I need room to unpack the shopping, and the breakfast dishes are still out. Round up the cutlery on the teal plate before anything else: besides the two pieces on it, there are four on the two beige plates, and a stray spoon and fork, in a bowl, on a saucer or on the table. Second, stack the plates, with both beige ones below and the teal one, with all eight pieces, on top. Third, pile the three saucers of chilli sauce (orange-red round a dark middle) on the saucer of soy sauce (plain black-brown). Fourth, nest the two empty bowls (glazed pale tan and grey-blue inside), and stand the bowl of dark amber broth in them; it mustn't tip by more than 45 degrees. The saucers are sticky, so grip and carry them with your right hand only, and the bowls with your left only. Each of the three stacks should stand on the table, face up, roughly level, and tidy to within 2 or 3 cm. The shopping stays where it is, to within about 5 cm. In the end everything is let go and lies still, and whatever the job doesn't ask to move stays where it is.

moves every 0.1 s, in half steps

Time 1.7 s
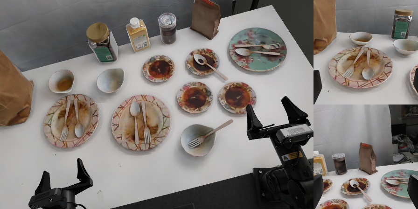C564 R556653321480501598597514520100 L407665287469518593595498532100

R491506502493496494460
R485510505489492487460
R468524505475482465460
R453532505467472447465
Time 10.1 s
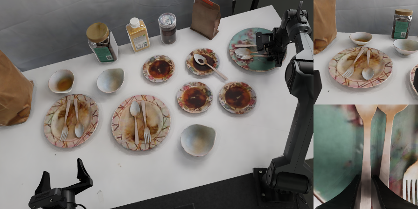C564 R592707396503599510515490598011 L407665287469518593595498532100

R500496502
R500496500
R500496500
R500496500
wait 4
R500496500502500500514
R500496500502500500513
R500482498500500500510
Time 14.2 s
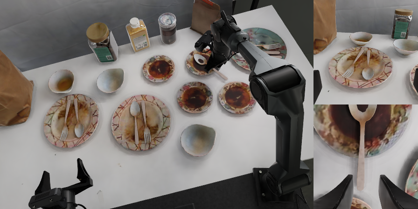C564 R538695381511599508572487568029 L407665287469518593595498532100

R502572492494506499500
R503576497
R504560501
R503544505
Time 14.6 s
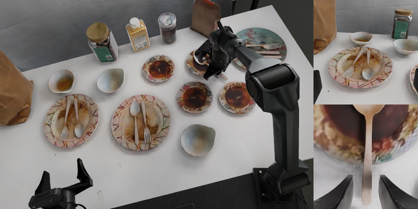C564 R538706380512599504574488567029 L407665287469518593595498532100

R501524504
R500512502
R500506500
R500506500
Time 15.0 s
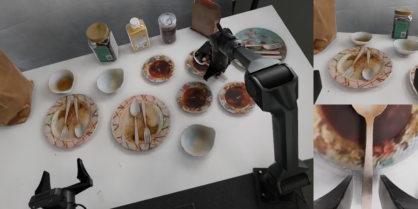C564 R538707380512599505574488567029 L407665287469518593595498532100

R500506500
R500506500
R500504500
R500504498
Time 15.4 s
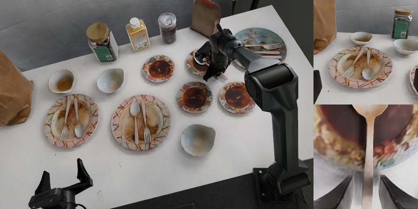C564 R538708380512599505574488567029 L407665287469518593595498532100

R500502500
hold
hold
hold
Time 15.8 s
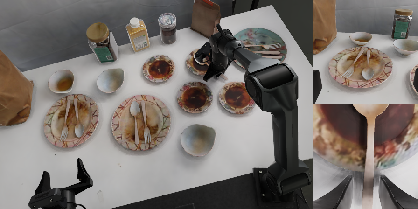C564 R538708380512599505573488567029 L407665287469518593595498532100

R502500500500500500470
R500500500500500500470
R500498500500500500485
R500498500500500500489
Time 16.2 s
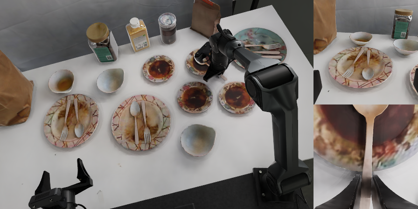C564 R538708380512599505573488567012 L407665287469518593595498532100

R502500500500500500489
R500500500500500500489
R500486500
R502474500
R514446510506496501490
R526418521511492505490
R568414551518484504490
R601422576519476505490
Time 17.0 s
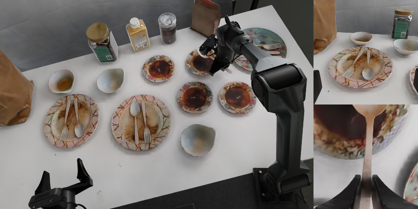C564 R545700385511599511570485570012 L407665287469518593595498532100

R632446593520460501490
R645462598519448496490
R649482601519438488490
R648496605520434484490
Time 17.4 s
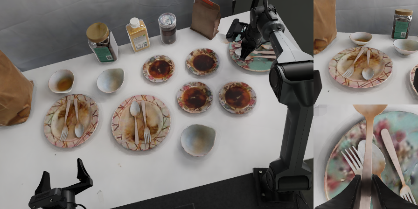C564 R570695400509597522548476584012 L407665287469518593595498532100

R640506603523438481490
R635512600524444479490
R604530580518458484490
R574546561511468488490
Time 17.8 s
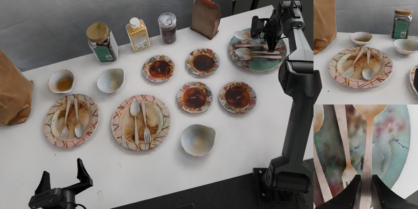C564 R592700414510594534520465591012 L407665287469518593595498532100

R537546535505482495490
R512540519502490499490
R497516512504494501490
R495498511
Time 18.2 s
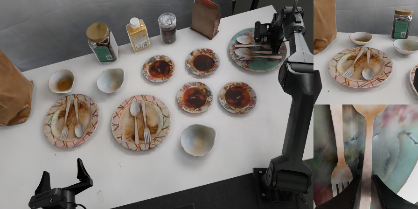C564 R596708417510593534514465592012 L407665287469518593595498532100

R493492511
R492494506
R492494506
R492494506
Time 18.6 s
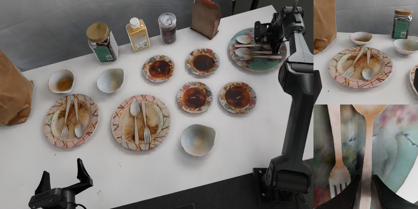C564 R596707417510593535514464592012 L407665287469518593595498532100

R495494505
R497494503
R499496504
hold
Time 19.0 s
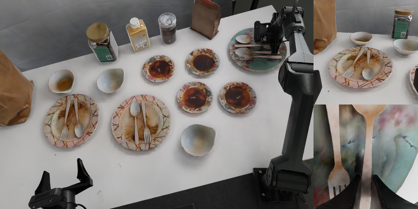C564 R595707417509593536514463592012 L407665287469518593595498532100

hold
hold
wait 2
R500498500500500500514
R500498498498500500512
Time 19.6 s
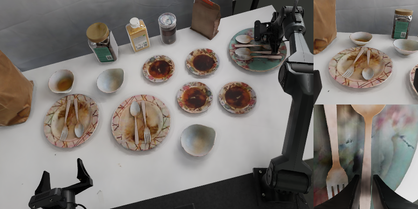C564 R595707418509593536514463592018 L407665287469518593595498532100

R499486496498500500509
R498474491
R471458468495504503500
R444436452492508506500
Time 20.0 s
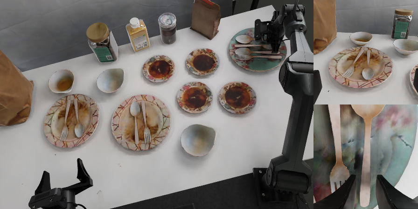C564 R594703416509593535515464592023 L407665287469518593595498532100

R400434427489518514500
R369446409483524519500
R352466395481534520500
R347478390478540522500
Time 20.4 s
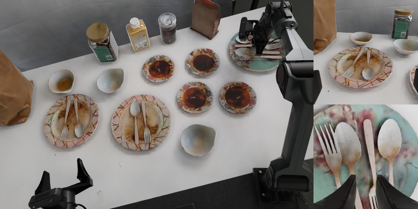C564 R572694403504596528530472591023 L407665287469518593595498532100

R350484388479548520500
R354484389479552520500
R354484389481556518500
R356486390482558514500
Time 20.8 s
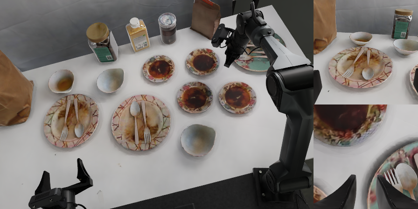C564 R546690387499598518557485581023 L407665287469518593595498532100

R356488388485560513500
R358490388485560513500
R360490389487558511500
R361490391487558509500
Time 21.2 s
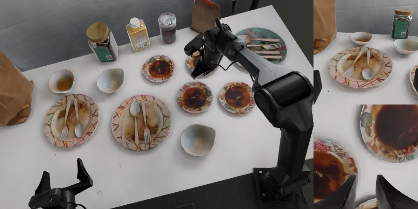C564 R520688370496599512580495560023 L407665287469518593595498532100

R361492391490556508500
R361494391490552508500
R363494391492548508500
R363492395494544509500
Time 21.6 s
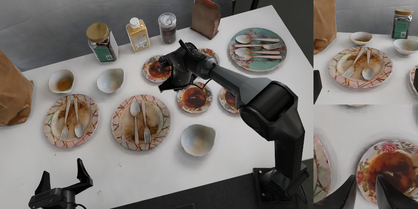C564 R494687353493599510593503536023 L407665287469518593595498532100

R359494401496538509500
R361502401496534509500
R377512411496526507500
R393518423497520505500
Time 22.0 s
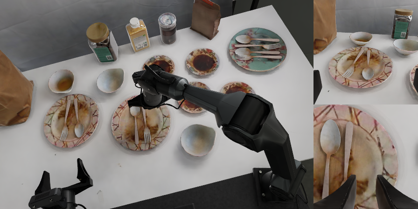C564 R470686337487599509597511520023 L407665287469518593595498532100

R433526451498512500500
R467534476497510495500
R493528494497506493500
R504518501499504494500
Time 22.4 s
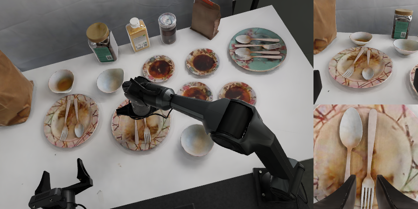C564 R462690332487599508598512516023 L407665287469518593595498532100

R508508502501502494500
R508504500
R508504500
R508504500
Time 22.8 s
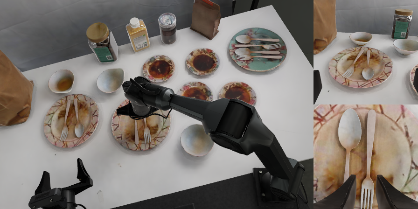C564 R463690332488599509598511515023 L407665287469518593595498532100

R508504502
R506504501
R504504499
hold
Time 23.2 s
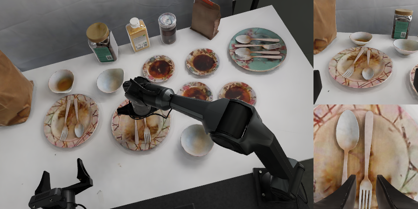C564 R463690333489599510598510515023 L407665287469518593595498532100

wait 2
R500512500498500500507
R498522501498500500507
R496546509498502500500
R492566515
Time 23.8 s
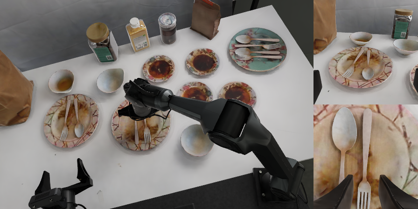C564 R463694333490599509599508515029 L407665287469518593595498532100

R488574516
R488572516501504502500
R490554514
R493540513
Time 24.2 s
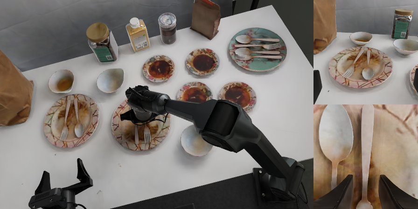C564 R462706334491599508599508514029 L407665287469518593595498532100

R493520511
R496510509
R496502507
R496500507
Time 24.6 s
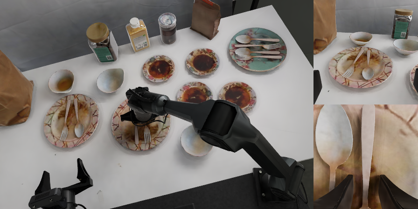C564 R462707334491599508599508514029 L407665287469518593595498532100

R498500508
R498500508
R499500506
R501500504
R501500504
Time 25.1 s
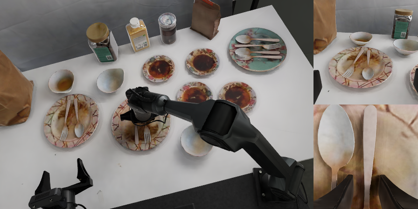C564 R461707335490599509599509514029 L407665287469518593595498532100

R501500502
hold
hold
hold
hold
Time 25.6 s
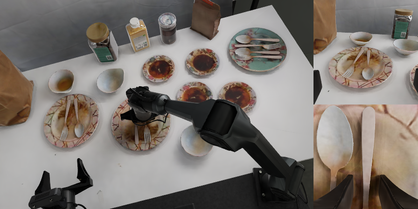C564 R461707335490599509599509513029 L407665287469518593595498532100

R500500500500498500471
R500500500500498500471
R500500500500500500485
R500500500500500500493
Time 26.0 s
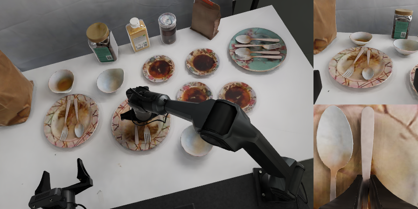C564 R461707335490599509599509513007 L407665287469518593595498532100

R500500500500500500493
R500500500500500500493
R500488500
R500478500
R517454508500504502493
R531430518501510504493
R569424539501526504493
R602432555500538502493
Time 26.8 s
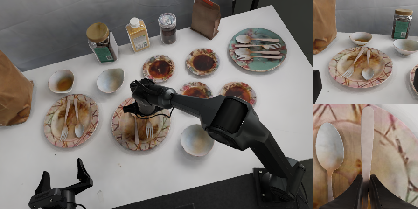C564 R467699340488599511599511506007 L407665287469518593595498532100

R632452568498552500493
R646464578497560497493
R651472581497568497493
R653476582498570500493
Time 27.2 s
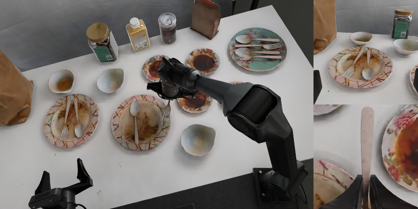C564 R491695354493599512595510472007 L407665287469518593595498532100

R654480580498574500493
R654482580500576500493
R652486579501578502493
R652486577503578503493
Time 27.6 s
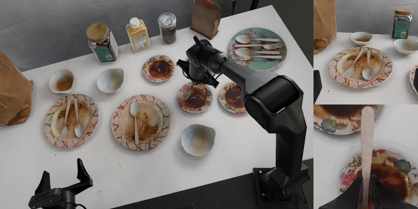C564 R516694368499599514575510434007 L407665287469518593595498532100

R652488577505578503493
R652488577507576504493
R651490581509574504493
R648494585509574504493
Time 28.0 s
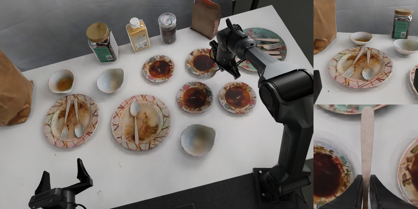C564 R542693382504598517539514409007 L407665287469518593595498532100

R648502587511570505493
R648506585512568503493
R643512581512560503493
R638516578512556503493
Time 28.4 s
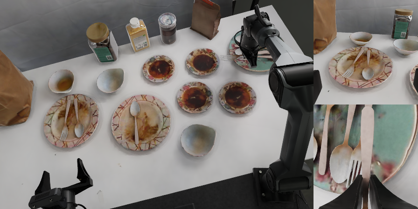C564 R567696396509597521503521402007 L407665287469518593595498532100

R607530560508542502493
R580542544502530500493
R542540524500516500493
R516534512498508500493
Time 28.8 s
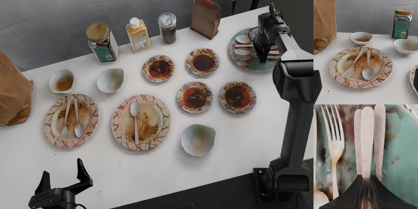C564 R580703402512597520486522403007 L407665287469518593595498532100

R503516507
R498500508
R496496507
R496498507
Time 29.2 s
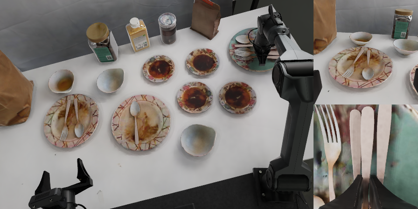C564 R581705402513597519486521403007 L407665287469518593595498532100

R496498507
R494496507
R497498505
R497498503
R497498503
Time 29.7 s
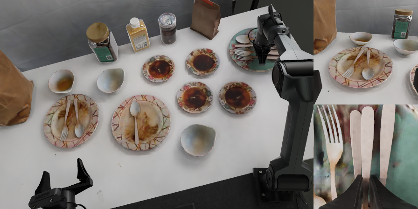C564 R581705403513597520485522404007 L407665287469518593595498532100

hold
hold
hold
hold
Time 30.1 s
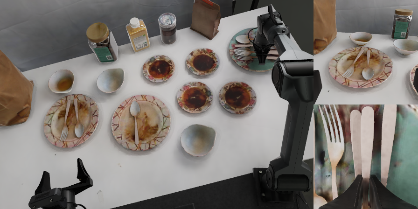C564 R581705403513597520485522404007 L407665287469518593595498532100

R498498500500498500516
R500496500500500500516
R499484498500500500512
R499472496
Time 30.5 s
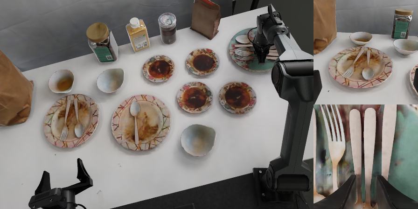C564 R580704404513597521486523404022 L407665287469518593595498532100

R476452480500494500500
R453432466500488500500
R411430442496474499500
R381444422490460500500
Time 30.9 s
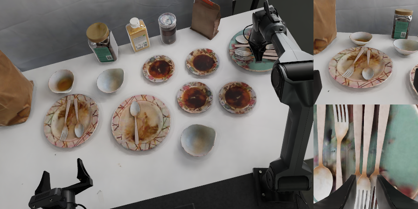C564 R571695399512597523494524403022 L407665287469518593595498532100

R362462407484448498500
R355472402482444498500
R355478400484440496500
R355480402484436496500
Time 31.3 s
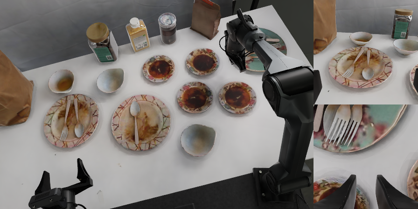C564 R546690386507598519526517405022 L407665287469518593595498532100

R357482402486434497500
R357482402487432495500
R359484401489430495500
R359486401491428496500
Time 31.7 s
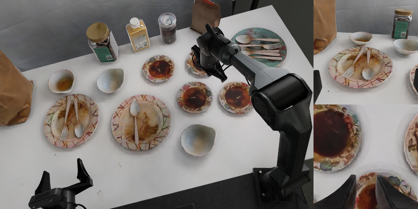C564 R524688373503599517557512418022 L407665287469518593595498532100

R362488399492428498500
R361488401492428498500
R361488401494430499500
R360484405498432500500
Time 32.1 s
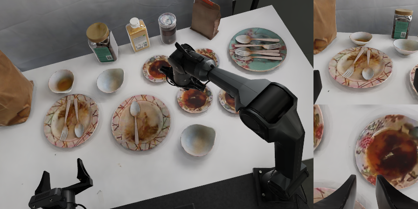C564 R496685356497599515587510452022 L407665287469518593595498532100

R357492408500434500500
R359498409500436500500
R361502409500440502500
R363502410501444504500
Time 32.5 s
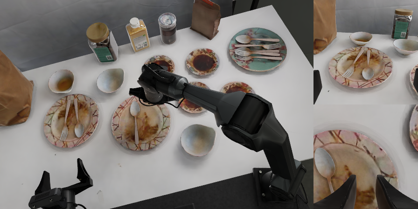C564 R471685341490598515598512486022 L407665287469518593595498532100

R379508422501452504500
R395512432501460504500
R433522453498474500500
R467528476497486497500
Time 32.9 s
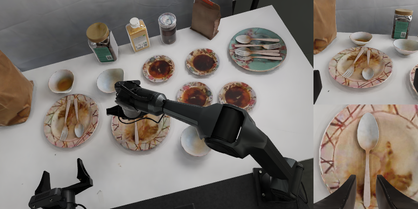C564 R454687330484598514599515508022 L407665287469518593595498532100

R492522490495494495500
R501512496497498495500
R505502497
R503498497
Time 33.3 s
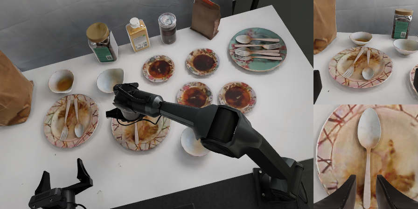C564 R454689330486598513599513509022 L407665287469518593595498532100

R505498497
R505500497
R505500497
hold
